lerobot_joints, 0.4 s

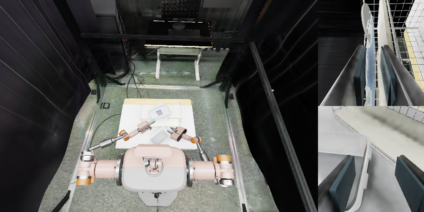R joints 98 -75 -110 -91 53 46 -43, 428 -121 92, 53 64 -55, 76 -65 -2, 40. L joints -102 -65 154 -92 139 15 -72, 465 31 219, 58 -81 0, -1 -1 -100, 13. Camera -115 -30 1479, 51 1 -86, 1 -100 -1
{"right_j1.pos": 98.0, "right_j2.pos": -74.7, "right_j3.pos": -110.4, "right_j4.pos": -90.6, "right_j5.pos": 53.1, "right_j6.pos": 46.0, "right_j7.pos": -43.2, "right_grip.pos": 51, "left_j1.pos": -101.9, "left_j2.pos": -64.8, "left_j3.pos": 154.5, "left_j4.pos": -92.3, "left_j5.pos": 138.6, "left_j6.pos": 15.3, "left_j7.pos": -71.9, "left_grip.pos": 17}

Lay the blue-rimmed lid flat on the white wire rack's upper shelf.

{"right_j1.pos": 96.1, "right_j2.pos": -84.5, "right_j3.pos": -108.1, "right_j4.pos": -92.7, "right_j5.pos": 32.8, "right_j6.pos": 49.2, "right_j7.pos": -32.2, "right_grip.pos": 51, "left_j1.pos": -101.1, "left_j2.pos": -65.2, "left_j3.pos": 153.2, "left_j4.pos": -92.5, "left_j5.pos": 141.0, "left_j6.pos": 14.5, "left_j7.pos": -73.5, "left_grip.pos": 0}
